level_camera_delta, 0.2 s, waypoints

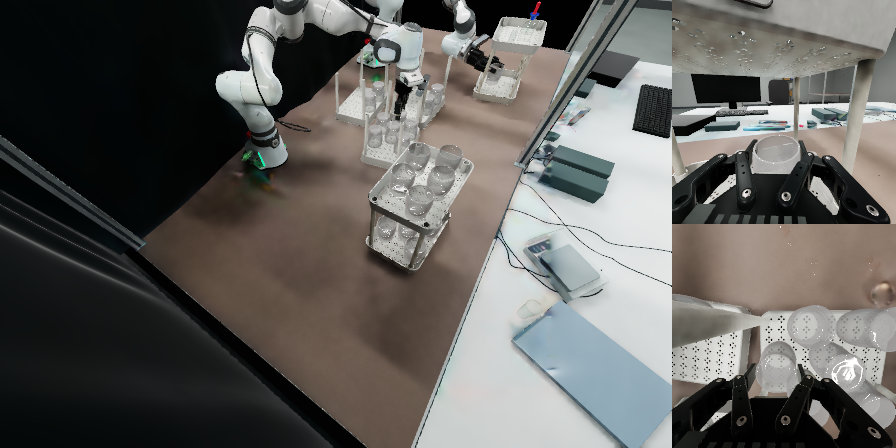R 244 751 1135, 0 100 0, -43 0 -90, 67. L 793 738 1457, 65 9 -75, -76 0 -65, 68. Camera 861, -6 82 57, 100 7 0

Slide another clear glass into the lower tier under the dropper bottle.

R500498501501500501459 L525513471500500501460
